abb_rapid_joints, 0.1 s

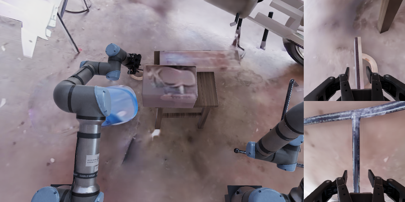R joints -103 -131 -146 30 76 -179, 366 -712 109, 31 -32 -90, 32 92 -22, 56. L joints -95 -157 -63 -36 68 99, 824 116 84, 19 -40 -90, -93 23 -30, 46. Camera 0 3 1381, 41 1 -91, 1 -100 -1
T_ROB_R: MoveAbsJ [-102.8,-131.0,-146.2,29.6,75.7,-179.2], vmax, fine, tool0;
T_ROB_R: g_MoveTo 55.7;
T_ROB_L: MoveAbsJ [-95.1,-156.5,-63.4,-36.2,67.7,98.6], vmax, fine, tool0;
T_ROB_L: g_MoveTo 46.0;

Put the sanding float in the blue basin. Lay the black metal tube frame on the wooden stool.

T_ROB_R: MoveAbsJ [-102.8,-131.3,-146.0,30.0,75.8,-179.3], vmax, fine, tool0;
T_ROB_R: g_MoveTo 55.6;
T_ROB_L: MoveAbsJ [-95.2,-156.9,-63.2,-36.1,67.6,98.6], vmax, fine, tool0;
